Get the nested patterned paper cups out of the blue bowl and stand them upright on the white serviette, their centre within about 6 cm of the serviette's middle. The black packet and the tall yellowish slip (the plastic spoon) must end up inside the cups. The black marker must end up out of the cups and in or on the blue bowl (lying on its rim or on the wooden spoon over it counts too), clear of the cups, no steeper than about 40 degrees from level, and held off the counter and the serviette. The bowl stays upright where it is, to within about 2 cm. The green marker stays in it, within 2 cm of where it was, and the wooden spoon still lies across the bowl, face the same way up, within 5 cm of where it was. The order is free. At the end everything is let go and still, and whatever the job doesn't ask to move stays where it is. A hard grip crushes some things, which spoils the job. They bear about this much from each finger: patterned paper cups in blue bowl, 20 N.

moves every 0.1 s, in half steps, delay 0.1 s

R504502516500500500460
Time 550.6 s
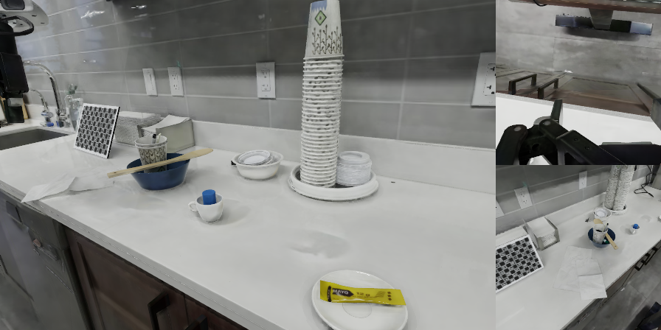C520 R397524373505597475413516547088e342443282

R508504531502500499460
R519510575504498499460
R528514613505498497460
R537518648505498497469
R542520668505498497478
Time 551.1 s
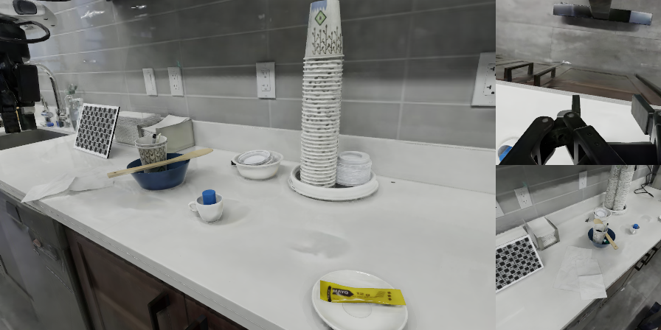C520 R400526385507598481413516546046e347440290

R550522679504498499488
R555522682503498497500
R559522683503498497500
R559522683503498497500
R559522685505498495500
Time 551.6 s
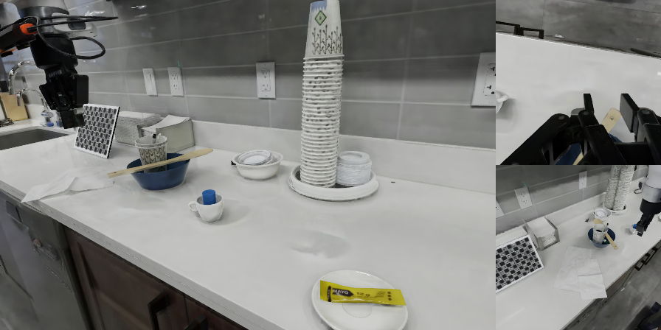C520 R407531416509599486411514544034e361436314

R559522685505498495500
R556520680505498495500
R553520675507498498500
R547516657507498498500
R542514639505500497500
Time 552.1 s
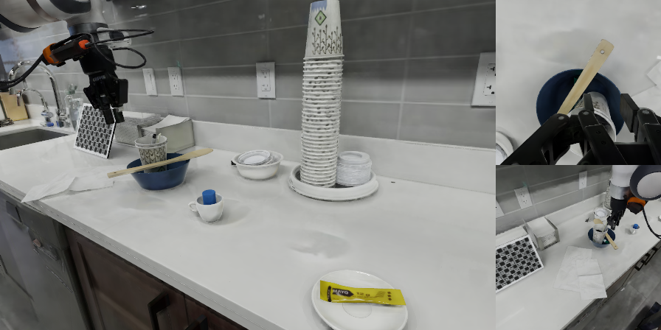C520 R416535445511599491410514542034e375440336

R532510614
R523504593503500497500
R515500562
R509494536
R506490518
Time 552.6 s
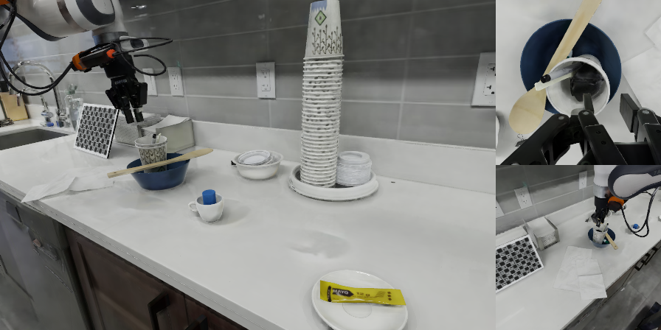C520 R420538460511599495410513542034e382447348

R504488509
R503488505
R503490503
R501494502
hold
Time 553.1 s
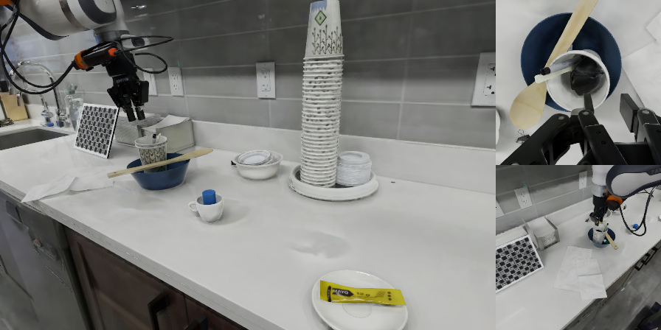C520 R420537461513599494410514542034e383447349

hold
hold
hold
hold
hold
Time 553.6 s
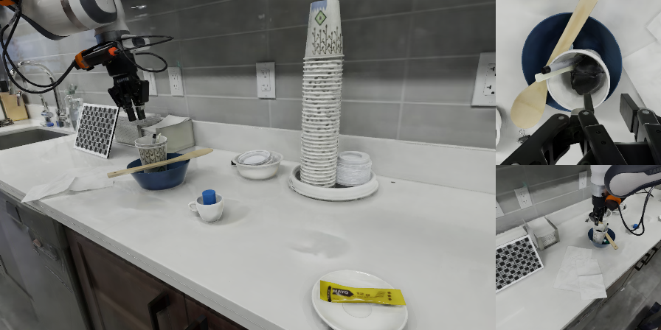C520 R421537461513599493411514542034e383448350

hold
R494504498500496500500
R490512497500492500500
R485532496500484500500
R481554495500478500500
R487568494502482501500
R495574495502486499500
R503566497504490499500
